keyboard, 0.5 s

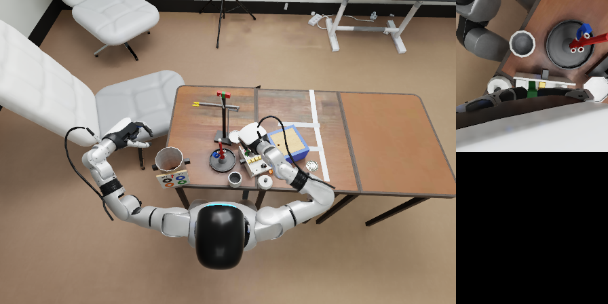R 82 872 489, -12 99 -5, -48 -1 87, 11, tips -19 123 165, -20 144 169, -20 111 95, -39 113 88, -57 125 83. L -291 803 503, 77 64 2, 1 -4 100, 25, tips 5 116 169, 5 154 172, 13 112 98, 34 115 95, 53 125 92. Camera 1067, 0 87 49, 100 0 0

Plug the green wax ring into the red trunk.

R> a69 r33 w4 q3 l14 x3 L> z5 thumb 0 -1 0 index 0 1 0
